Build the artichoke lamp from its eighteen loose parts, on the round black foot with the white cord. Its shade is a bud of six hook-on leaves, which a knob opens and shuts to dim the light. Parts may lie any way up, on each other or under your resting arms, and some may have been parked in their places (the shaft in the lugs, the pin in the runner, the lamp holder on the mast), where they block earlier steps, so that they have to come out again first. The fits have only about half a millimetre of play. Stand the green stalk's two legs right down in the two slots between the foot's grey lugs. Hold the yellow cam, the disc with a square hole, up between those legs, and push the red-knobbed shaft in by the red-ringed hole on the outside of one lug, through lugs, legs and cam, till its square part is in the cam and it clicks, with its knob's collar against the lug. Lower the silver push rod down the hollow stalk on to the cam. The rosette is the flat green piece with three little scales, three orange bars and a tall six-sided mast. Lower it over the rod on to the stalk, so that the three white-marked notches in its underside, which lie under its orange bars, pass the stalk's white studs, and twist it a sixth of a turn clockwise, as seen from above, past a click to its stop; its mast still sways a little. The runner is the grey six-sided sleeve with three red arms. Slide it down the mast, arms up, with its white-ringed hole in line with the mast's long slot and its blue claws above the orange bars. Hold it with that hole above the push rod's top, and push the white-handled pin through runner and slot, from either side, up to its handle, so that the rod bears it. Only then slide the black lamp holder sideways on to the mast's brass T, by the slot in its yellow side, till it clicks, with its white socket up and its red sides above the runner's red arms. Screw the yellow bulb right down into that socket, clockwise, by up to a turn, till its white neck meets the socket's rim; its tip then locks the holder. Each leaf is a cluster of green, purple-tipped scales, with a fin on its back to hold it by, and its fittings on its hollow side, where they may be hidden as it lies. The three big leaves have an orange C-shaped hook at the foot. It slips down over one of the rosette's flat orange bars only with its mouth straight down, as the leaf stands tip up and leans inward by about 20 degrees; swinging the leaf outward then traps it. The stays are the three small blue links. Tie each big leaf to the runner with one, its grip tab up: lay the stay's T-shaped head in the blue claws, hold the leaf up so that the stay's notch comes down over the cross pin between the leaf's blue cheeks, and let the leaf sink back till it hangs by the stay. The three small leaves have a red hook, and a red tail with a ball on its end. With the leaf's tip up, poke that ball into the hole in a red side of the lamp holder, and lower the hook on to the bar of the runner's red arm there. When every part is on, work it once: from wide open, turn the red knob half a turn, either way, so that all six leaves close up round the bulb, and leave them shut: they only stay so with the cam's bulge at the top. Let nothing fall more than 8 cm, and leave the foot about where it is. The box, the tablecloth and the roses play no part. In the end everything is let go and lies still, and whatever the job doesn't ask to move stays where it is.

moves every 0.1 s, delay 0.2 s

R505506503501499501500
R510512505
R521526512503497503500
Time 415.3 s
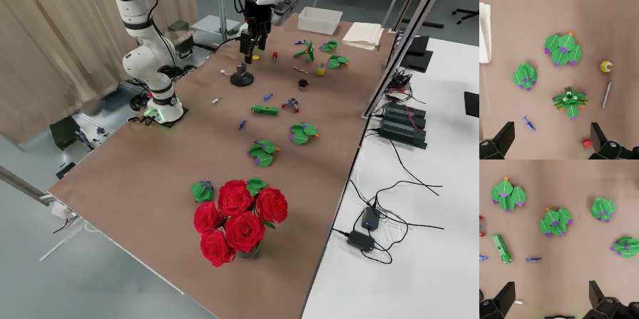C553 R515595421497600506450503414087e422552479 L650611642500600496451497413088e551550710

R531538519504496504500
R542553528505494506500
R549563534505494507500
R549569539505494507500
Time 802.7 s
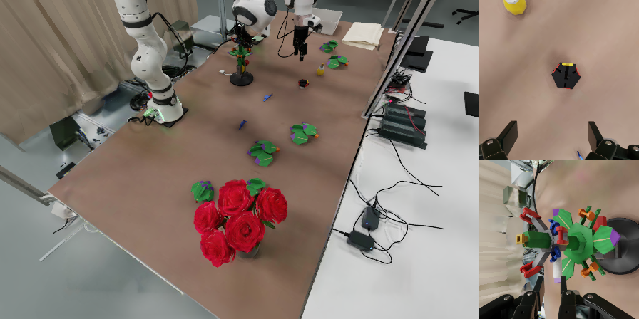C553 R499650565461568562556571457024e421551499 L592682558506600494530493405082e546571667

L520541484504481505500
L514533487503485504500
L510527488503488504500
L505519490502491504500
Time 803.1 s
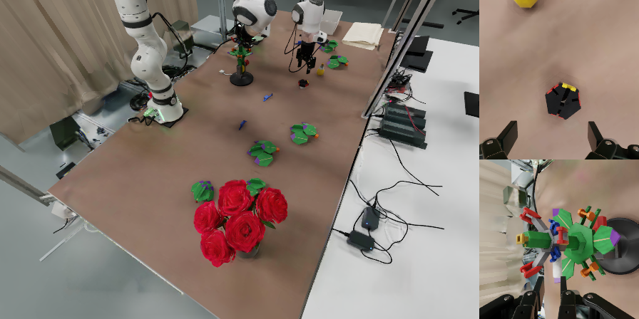C553 R499650565461568562556571457024e421551499 L600694556503600499548498412082e550581658

L503514491501493503500
L500507492501496502500
L497502493501498502500
L495498493
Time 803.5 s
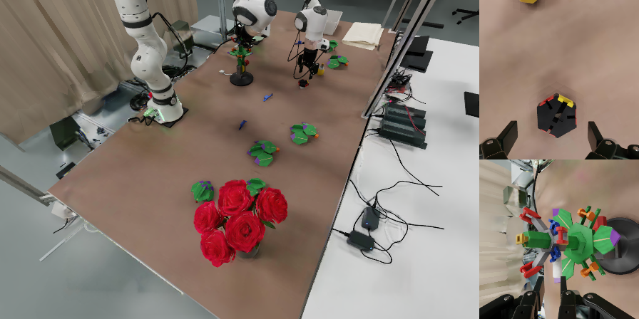C553 R499650565461568562556571457024e421551499 L603701555502600501556500417082e552587654

L494497494
L495497494
L495498495
L495498495
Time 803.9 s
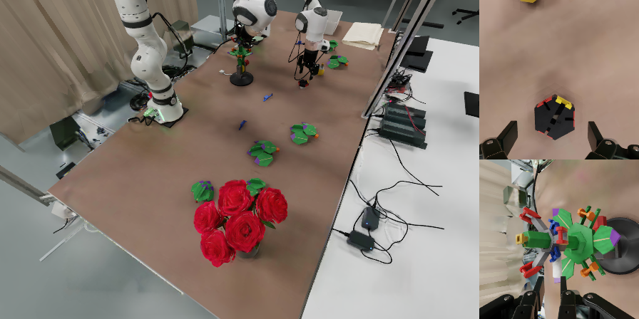C553 R499650565461568562556571457024e421551499 L603701555501600501556500417082e552588654

L495499495
L494499495
L494499495
L494499495
L494499495
L494499495
L496499496
L497500497
L498500498
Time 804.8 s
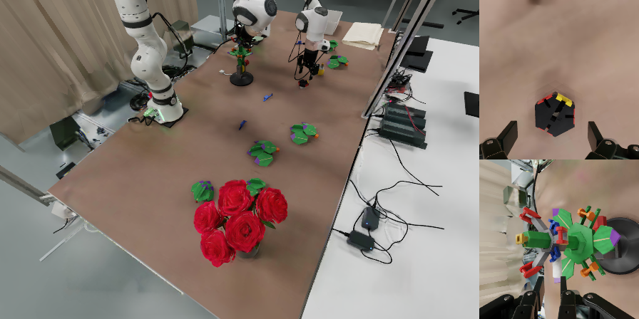C553 R499650565461568562556571457024e421551499 L602700554500600501557501418082e552589654

hold
hold
hold
hold
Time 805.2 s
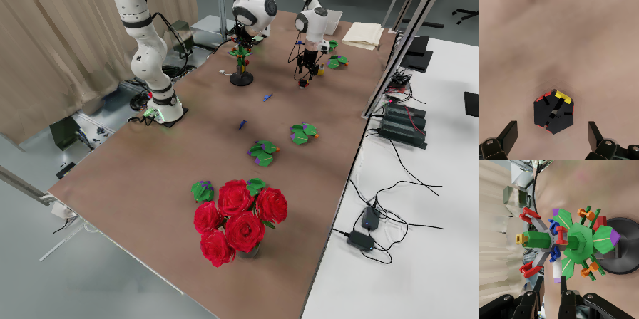C553 R499650565461568562556571457024e421551499 L602700553500600501557501418082e551590653

L499508501
L499517501
L499524501
L500526500499500500500
L501521498
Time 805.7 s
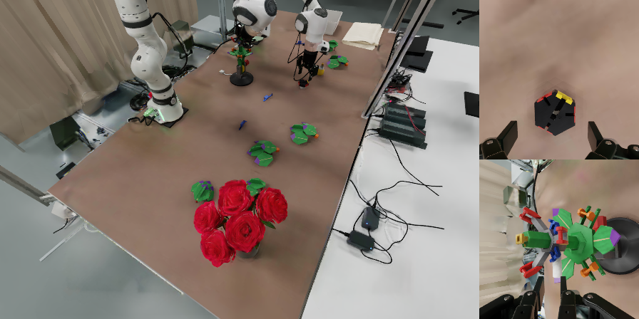C553 R499650565461568562556571457024e421551499 L601703554499600502556502417082e551591652

L501517497
L501513497
L501511496
L501507496
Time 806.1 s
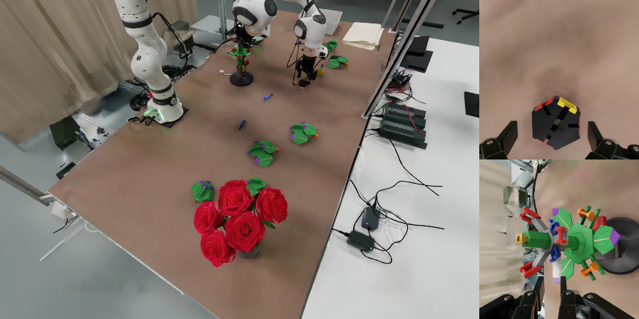C553 R499650565461568562556571457024e421551499 L601710555499600503556503418082e552593651

L501507496
L501508496
L501509496
L501510496
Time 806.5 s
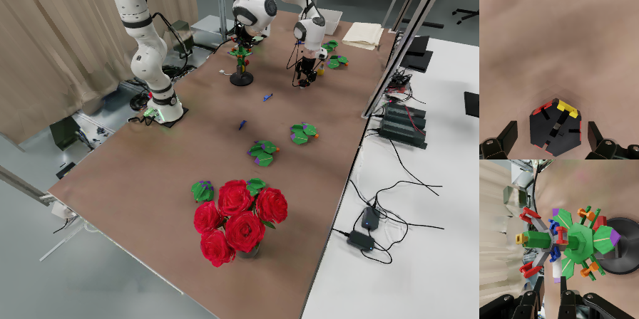C553 R499650565461568562556571457024e421551499 L601712555499600503556503418082e552595650

L501508496
L500505496
L500502496
L500501496
